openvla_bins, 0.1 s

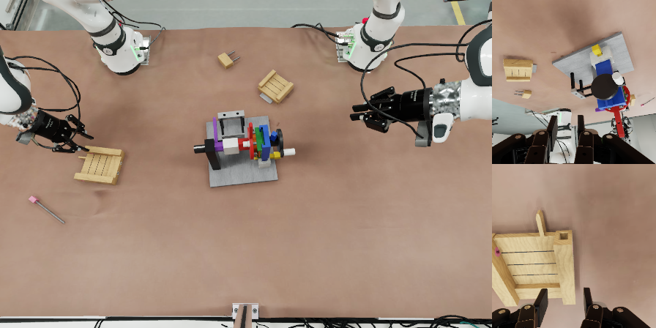R -571 -74 939, 49 35 80, 14 -93 33, 45. L 305 -142 718, -72 -2 69, -39 84 -38, 27. Camera 932, -2 -34 -94

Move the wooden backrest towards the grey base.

128 128 129 128 128 128 129 128 128 128 128 128 128 76
